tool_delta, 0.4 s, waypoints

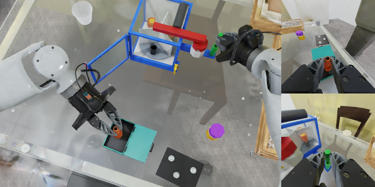R 244 719 437, -39 53 75, 89 0 46, 14. L -69 746 159, 61 58 -55, -67 0 -75, 14. Camera 834, 0 94 34, 100 0 0

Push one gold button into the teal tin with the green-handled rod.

R529498483500500500486 L500500500500500500486
